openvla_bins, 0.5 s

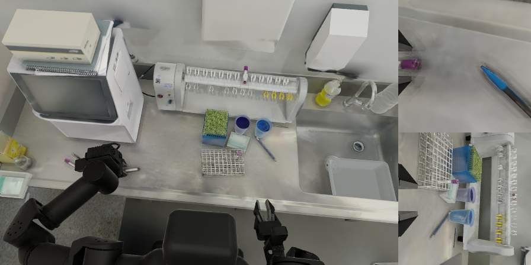R 236 269 1027, -8 -76 64, 100 -6 4, 29. L -320 158 1166, 13 38 91, -15 -90 40, 32. Camera 1159, 1 -41 -91

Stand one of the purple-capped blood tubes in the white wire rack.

128 128 128 128 128 128 72 128 131 135 128 128 128 0
